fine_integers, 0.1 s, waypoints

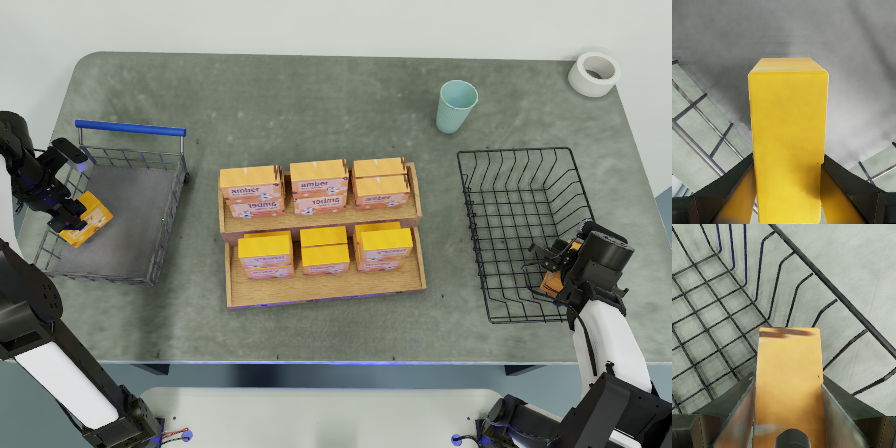R 307 -468 83, 58 -37 -73, -54 -84 0, 33. L 352 462 125, -1 0 -100, -62 -78 1, 33. Camera -10 1 883, 43 -2 -90, 0 -100 3
30711,-46818,8335,26347,-7671,10419,3311,35163,46160,12456,29621,-10293,-186,3317

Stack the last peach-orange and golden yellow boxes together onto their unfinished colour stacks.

31628,-43292,10212,27550,-4754,10953,1988,33099,42333,14433,29593,-10267,-134,1940
